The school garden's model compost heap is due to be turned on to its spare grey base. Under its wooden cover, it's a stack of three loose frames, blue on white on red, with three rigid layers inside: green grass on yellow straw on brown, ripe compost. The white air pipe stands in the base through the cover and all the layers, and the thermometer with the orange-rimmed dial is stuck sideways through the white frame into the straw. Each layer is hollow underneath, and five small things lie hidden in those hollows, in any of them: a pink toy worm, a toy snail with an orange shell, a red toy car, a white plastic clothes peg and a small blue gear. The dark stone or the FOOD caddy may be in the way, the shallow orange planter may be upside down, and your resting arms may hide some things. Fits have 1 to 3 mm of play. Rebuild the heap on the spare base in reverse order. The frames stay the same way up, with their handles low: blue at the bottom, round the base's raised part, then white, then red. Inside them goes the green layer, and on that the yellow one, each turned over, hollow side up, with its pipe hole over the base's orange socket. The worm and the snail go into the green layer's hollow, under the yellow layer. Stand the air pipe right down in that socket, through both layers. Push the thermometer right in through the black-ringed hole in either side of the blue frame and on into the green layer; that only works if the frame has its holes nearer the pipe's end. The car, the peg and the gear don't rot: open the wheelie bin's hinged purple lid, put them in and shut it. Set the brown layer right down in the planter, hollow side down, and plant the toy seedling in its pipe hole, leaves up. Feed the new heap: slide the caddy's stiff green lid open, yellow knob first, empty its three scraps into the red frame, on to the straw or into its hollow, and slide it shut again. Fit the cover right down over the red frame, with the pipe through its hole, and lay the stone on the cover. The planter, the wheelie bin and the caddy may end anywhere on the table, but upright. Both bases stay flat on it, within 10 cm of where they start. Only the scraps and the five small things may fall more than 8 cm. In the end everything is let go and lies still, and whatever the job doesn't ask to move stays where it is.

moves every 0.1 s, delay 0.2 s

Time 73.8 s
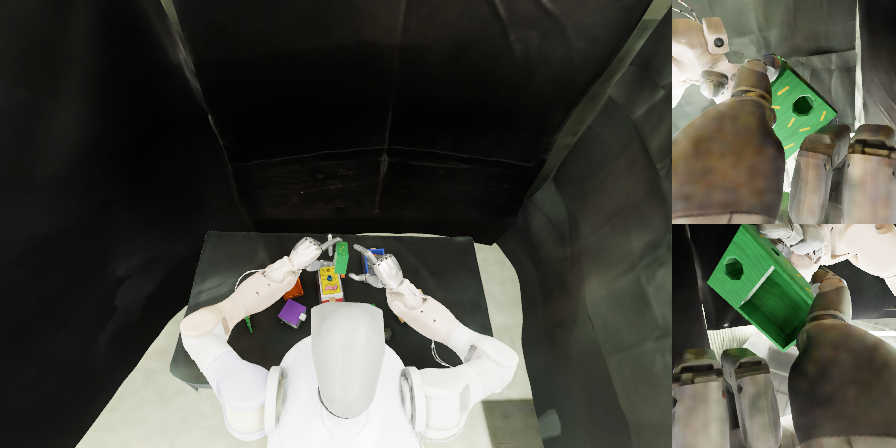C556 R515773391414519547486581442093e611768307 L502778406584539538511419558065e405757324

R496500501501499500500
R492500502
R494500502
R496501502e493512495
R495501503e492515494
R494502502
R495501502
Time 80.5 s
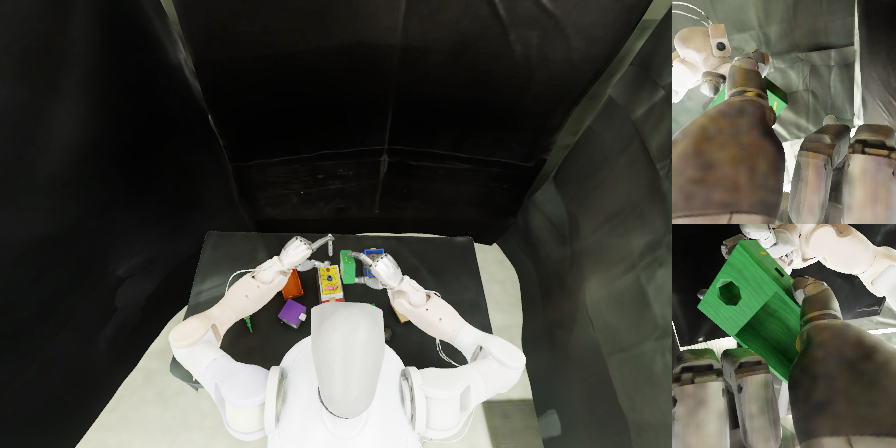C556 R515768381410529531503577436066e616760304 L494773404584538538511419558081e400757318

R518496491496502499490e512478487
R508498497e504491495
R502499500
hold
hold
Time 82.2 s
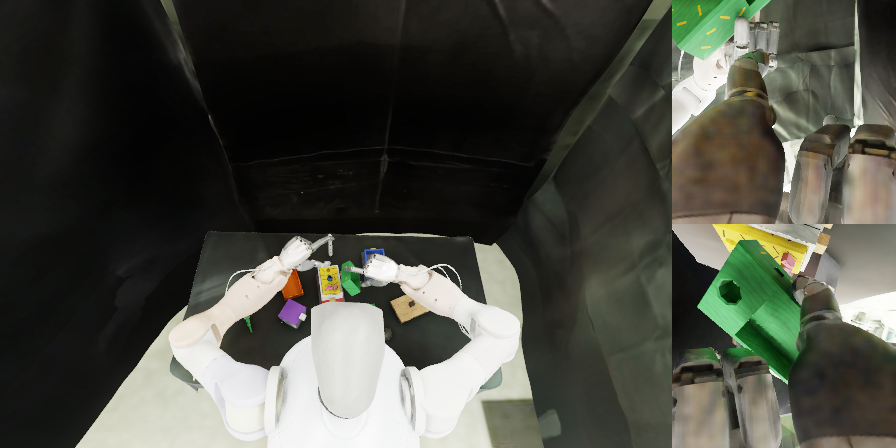C556 R518805393440576526570565471066e608745325 L494773404584538538511419558081e400757318

R533517550519488465490e469472527
R537503550518491467490e472473521
R536493545516493472490e477476515
R529488535512495479490e482481510
R516490521506498488490e489489505
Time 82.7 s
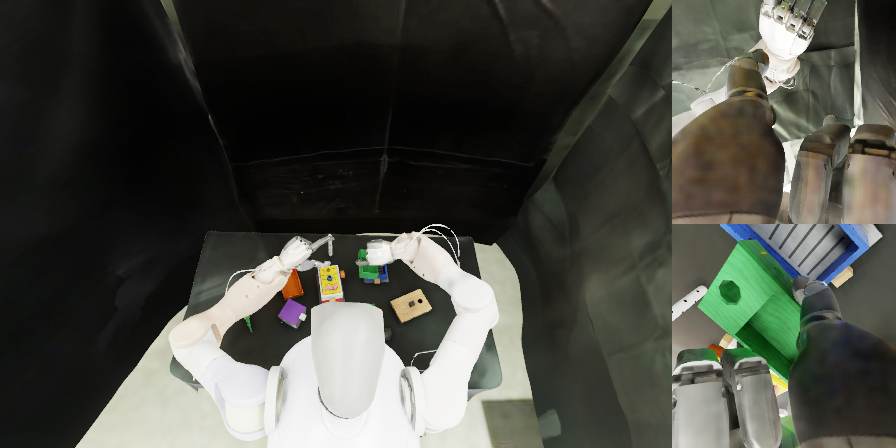C556 R538812418489588545599512502066e594734339 L494773404584538538511419558081e400757318

R505495508502499495490e496496502
hold
hold
hold
hold
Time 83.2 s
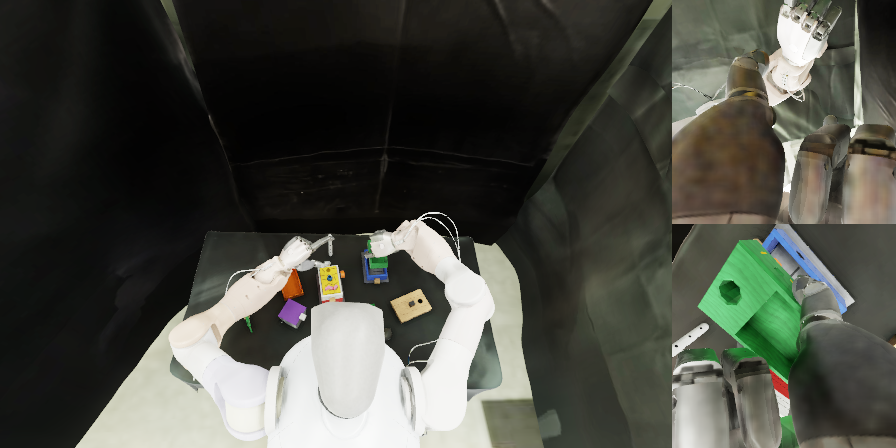C556 R543810424497587550600500505066e589731342 L494773404584538538511419558081e400757318

R500512501e496505502
R500534501e488515505
R500538498e487517505
R499518498e494508502
R499503500
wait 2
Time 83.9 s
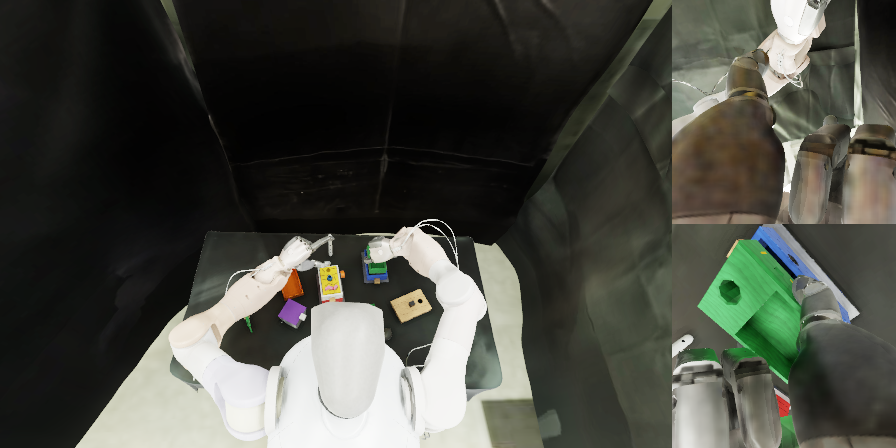C556 R543821424498587550600500505066e586735343 L494773404584538538511419558081e400757318

hold
R500502500
R500503499
R499503499
R500504500e492492503
R500504500e490490504
R499501501
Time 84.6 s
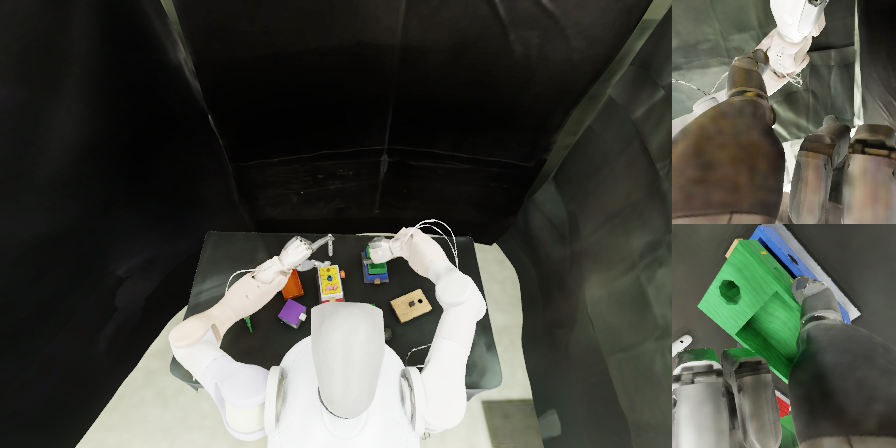C556 R543823423498587549600500505066e585735344 L494773404584538538511419558081e400757318

R500503500
R500504500
R499504500e491495503
R499504500e490494503
R499502501
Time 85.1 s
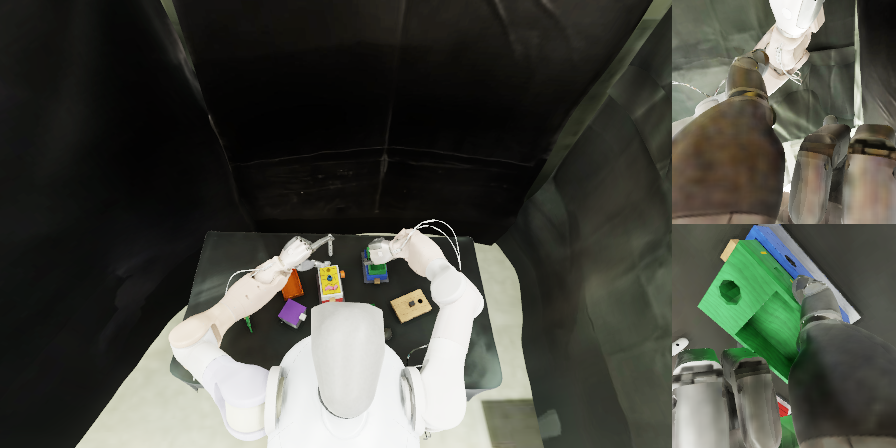C556 R543825423498587549600500505066e582734345 L494773404584538538511419558081e400757318

R500502501
R500503500
R500504500
R500504500
R499504500e494498502
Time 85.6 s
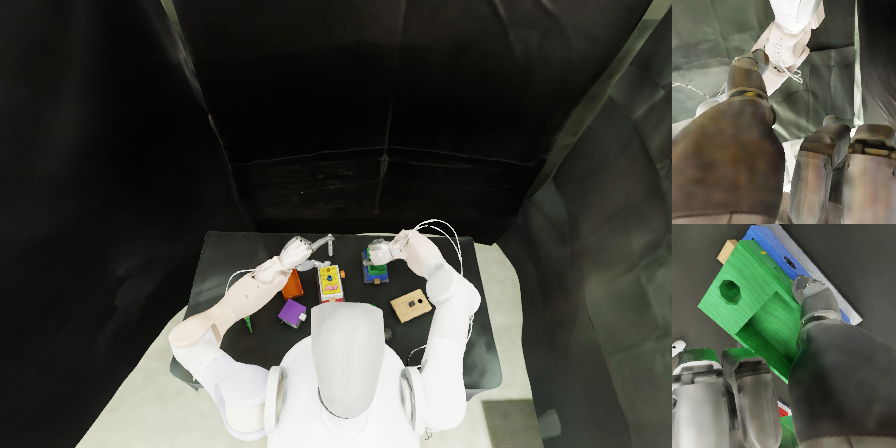C556 R543826424498587550600500505066e580733346 L494773404584538538511419558081e400757318

R499504500e494498502
hold
hold
hold
hold
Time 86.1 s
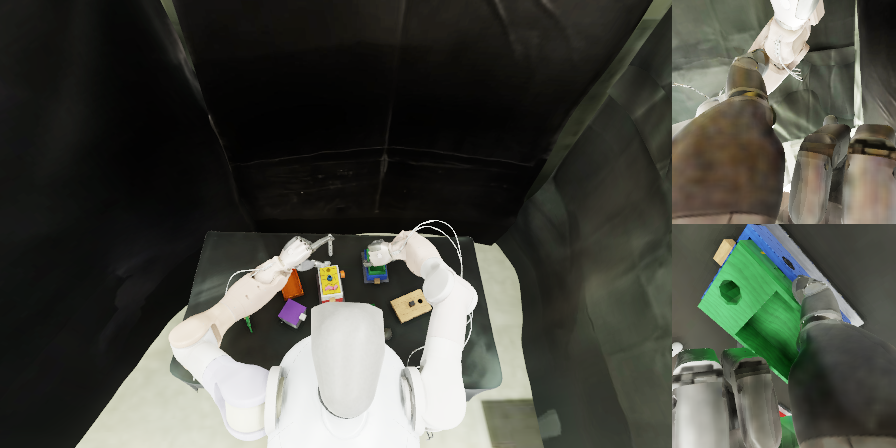C556 R543827424498587550600500505066e578734346 L494773404584538538511419558081e400757318

R500500500501500500514
R500500501500500500507
R501499501500500500515
R501499501500500500509
R501499503500500500513
R500499505500500500509
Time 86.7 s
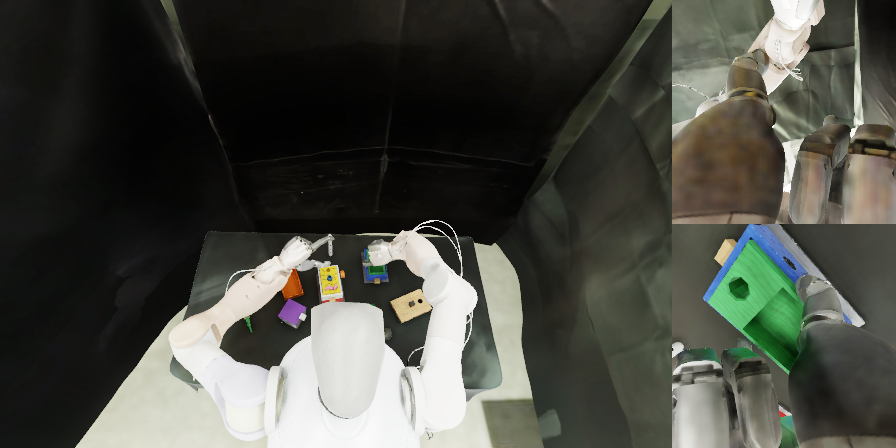C556 R543827424498587550600500505074e578734346 L494773404584538538511419558081e400757318

R499497503500500500505
R499495500
R500491501
R501489501
R501485501
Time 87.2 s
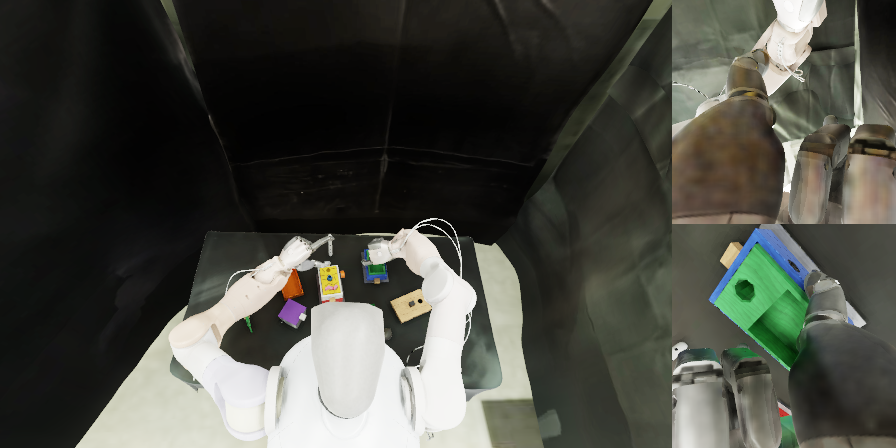C556 R543825425497587550600500505083e578732346 L494773404584538538511419558081e400757318

R501481501
R501476501
R501474501
R501484501
R500495501
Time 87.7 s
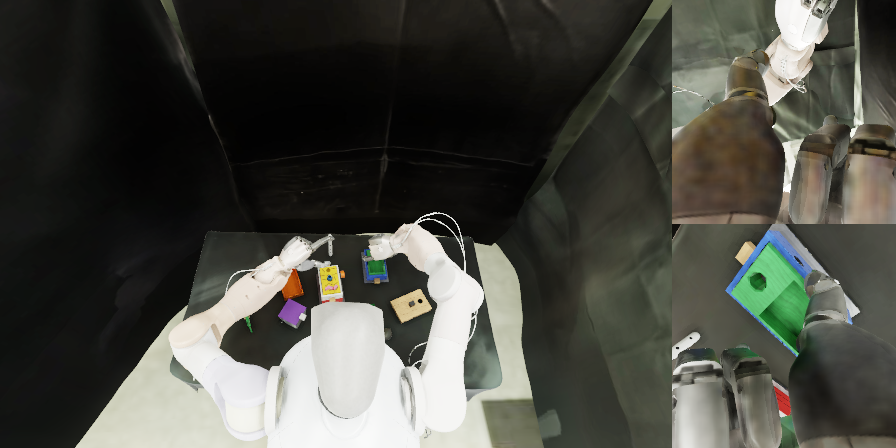C556 R543815425497587550600500505083e580726346 L494773404584538538511419558081e400757318

hold
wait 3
R495502498499503503500e502501499
R482506492497509511500e508506498
R467508486493518520500e515512496
R459506482489525526500e519516494
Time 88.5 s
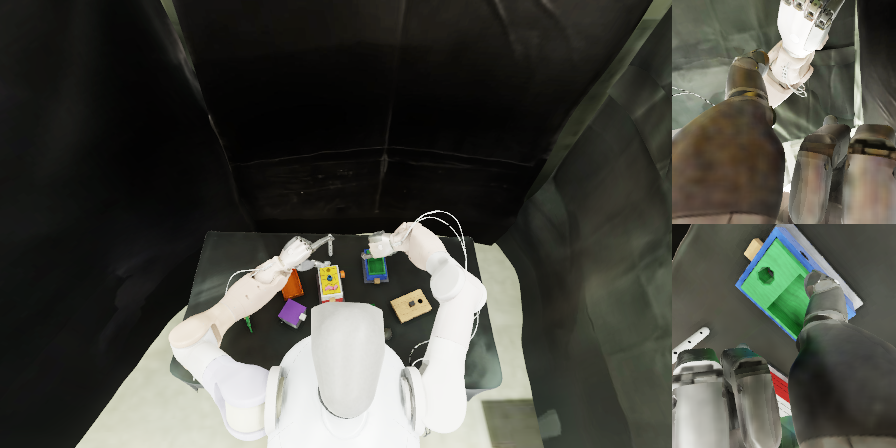C556 R539815424494587549600508499083e583726344 L494773404584538538511419558081e400757318

R459501481486530528500e523518491
R464495480484534526500e526520488
R472489480483534523500e527519485
R482487481482532520500e526518484
R491486480483527515500e523515484
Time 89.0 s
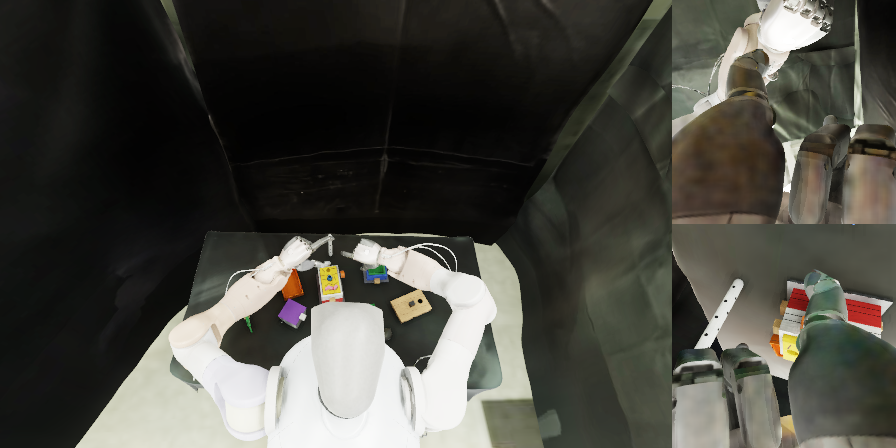C556 R516814413474589536567544440083e594734339 L494773404584538538511419558081e400757318

R498487481485522509500e520512485
R502490485489516505500e515509488
R502494491494509503500e509505492
R502498497498503501500e504502497
hold
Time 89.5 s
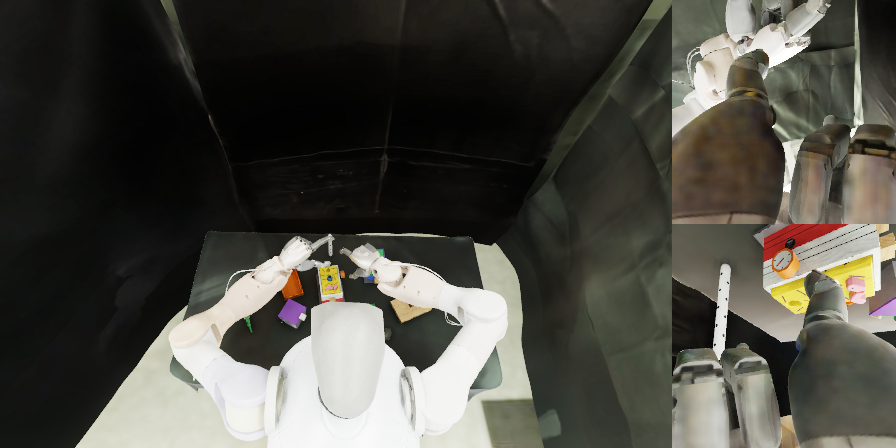C556 R513807405469591526533536413083e603741332 L494773404584538538511419558081e400757318

hold
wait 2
R494505497498503501500e498509500
R483515490493510502500e492529499
R479523484489515503500e488543496
R486520486490512502500e490535494
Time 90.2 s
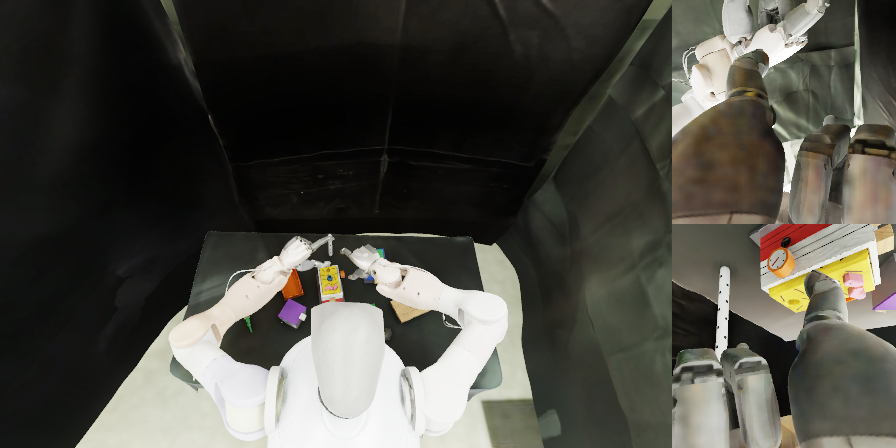C556 R510810403469592524525532409083e603745331 L494773404584538538511419558081e400757318

R494510493495505501500e495516497
R499502499
hold
hold
hold
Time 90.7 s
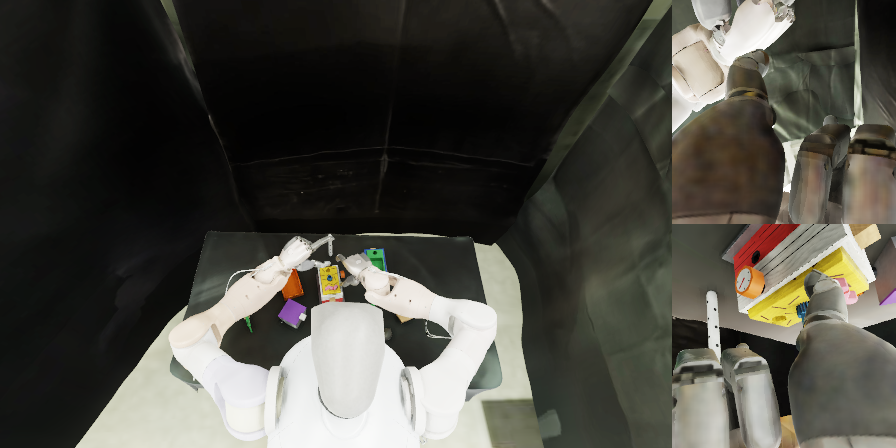C556 R506815400469593519515525404083e600755330 L494773404584538538511419558081e400757318

R500501500500501500464
R500504501500501499464
R500505501500500499487
R500505501
R499506502
R499507502
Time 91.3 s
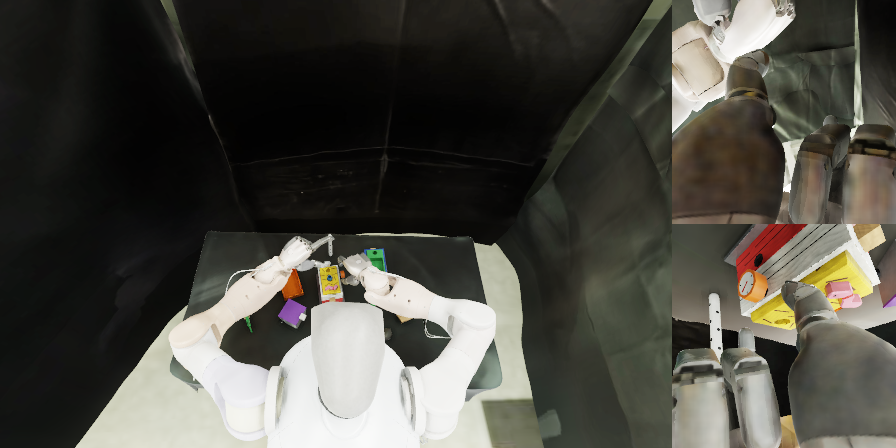C556 R506816400470593520514524404047e599756330 L494773404584538538511419558081e400757318

R499507501e498509497
R500506501e498510496
R500506500
R500505501
R499505501
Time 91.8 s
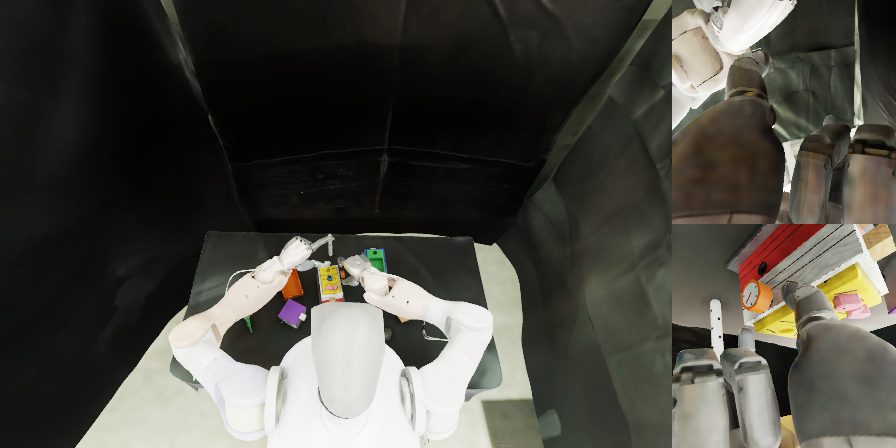C556 R506820401470594519514524404047e598759330 L494773404584538538511419558081e400757318

R499505501
R499504501
R500504501
R500503500e499507496
R500503500e499508496
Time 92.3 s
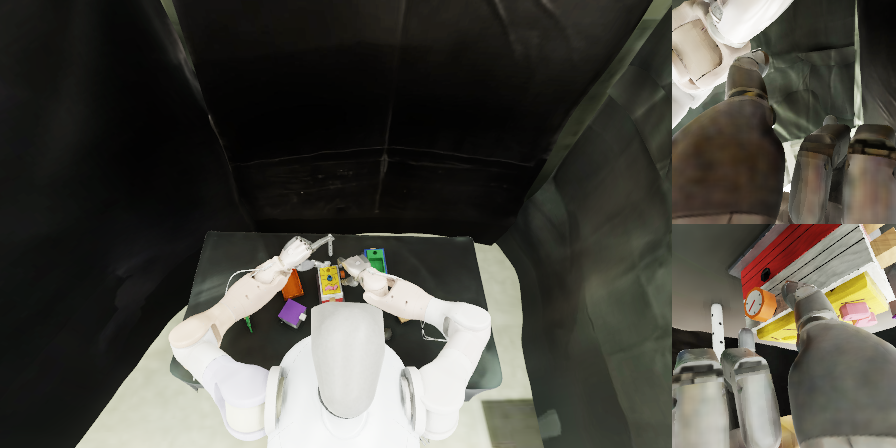C556 R506822402470593520514524404047e597760330 L494773404584538538511419558081e400757318

R500504500
R500504501
R499504501
R499504501
R499504500
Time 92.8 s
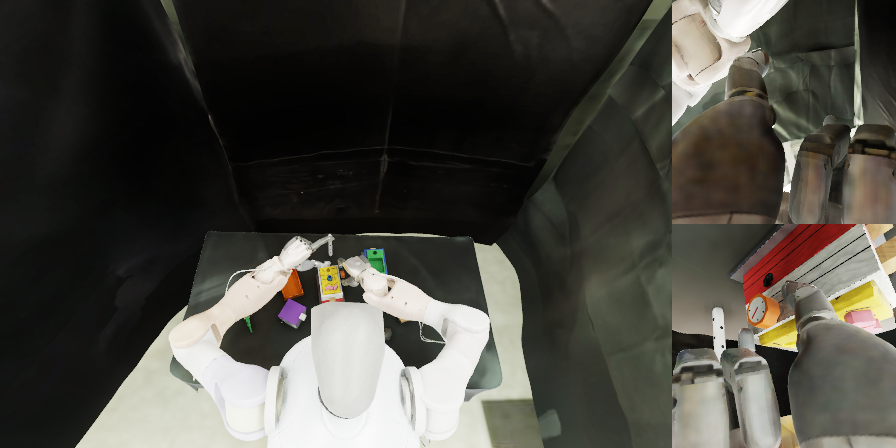C556 R506824402470593520514524404047e596762329 L494773404584538538511419558081e400757318

R500504500
R500502500e499507496
R500501500501501500460e499506496
R500501499500501500460
R500500500500500500479
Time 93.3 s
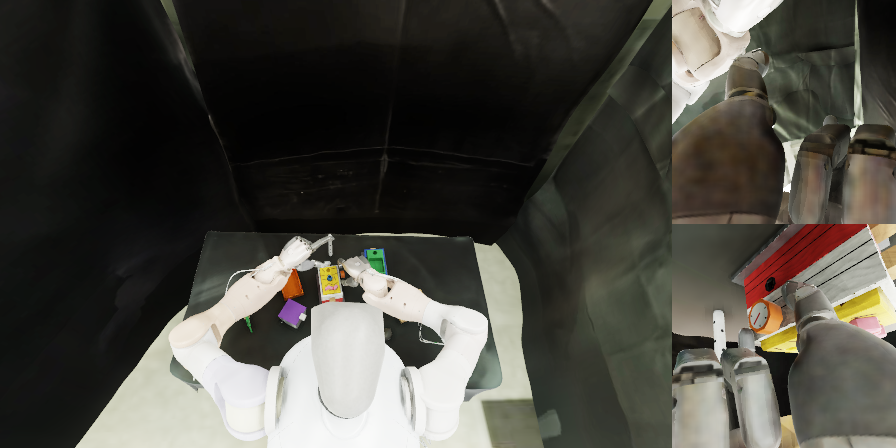C556 R506825402470593520513525404025e596764328 L494773404584538538511419558081e400757318

R500500500500500500479
R500500500500500500479
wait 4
R501500501
R503500501
R505500501
R507500501
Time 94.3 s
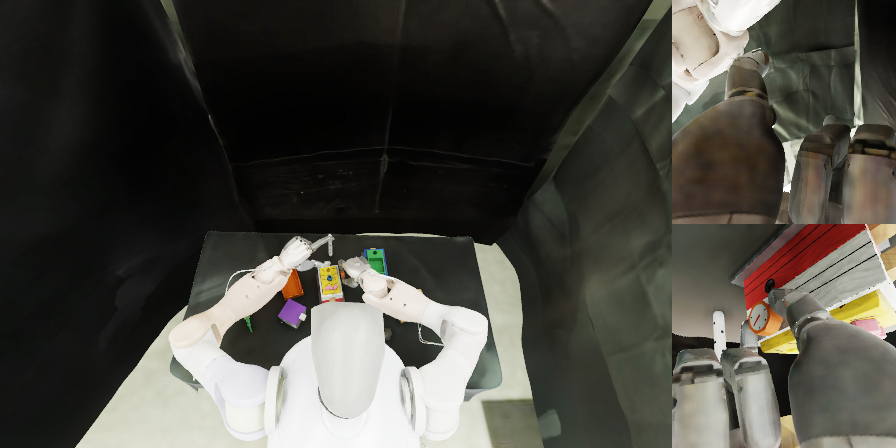C556 R506825402470593520514525404024e596764328 L494773404584538538511419558081e400757318

R509500502
R511500502
R513500502
R514500503e508502492
R514500503e507503492
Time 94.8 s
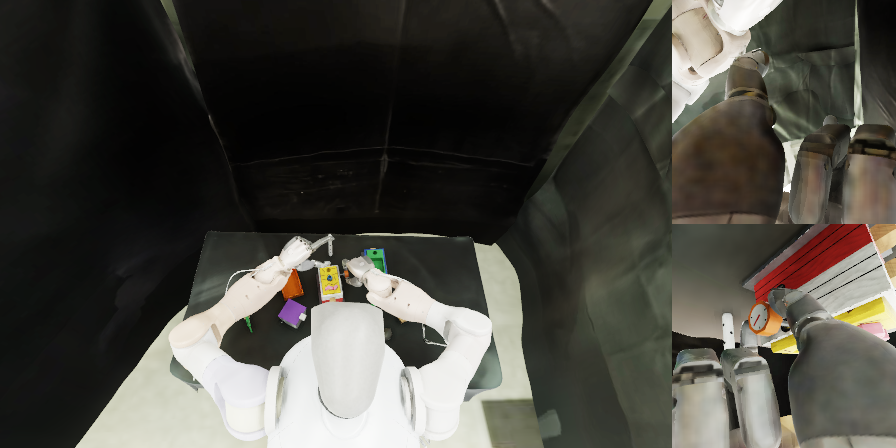C556 R511825403470593520514525404024e598763326 L494773404584538538511419558081e400757318

R509501501
R509500501
R512500502
R514500503
R513500502
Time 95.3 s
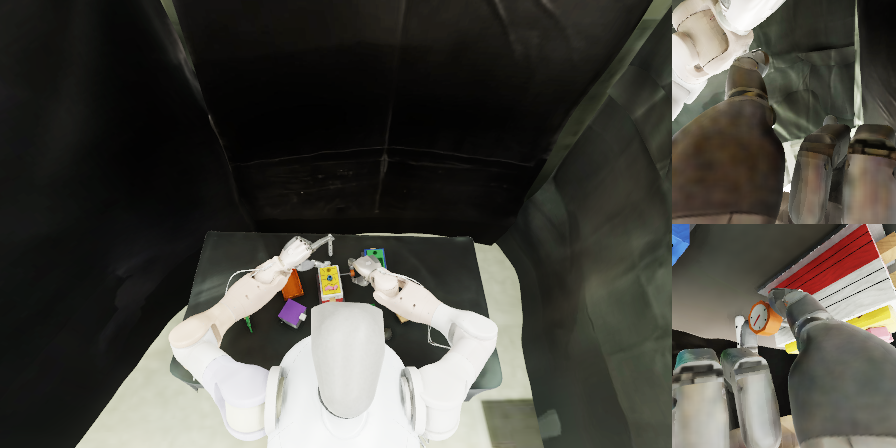C556 R517825404470593520514525404024e602763324 L494773404584538538511419558081e400757318

R511491503
R509482505
R518474510
R528470515
R533469517
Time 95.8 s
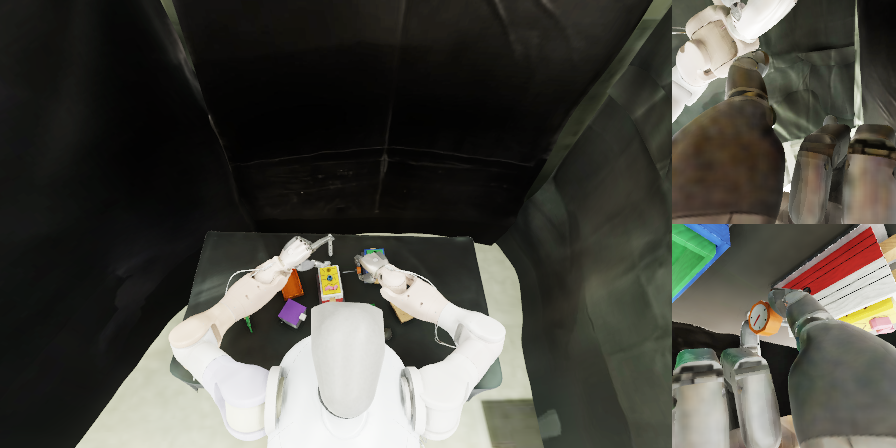C556 R524818406470593520514525404024e606759322 L494773404584538538511419558081e400757318

R532469516
R518483510
R504496503
hold
hold
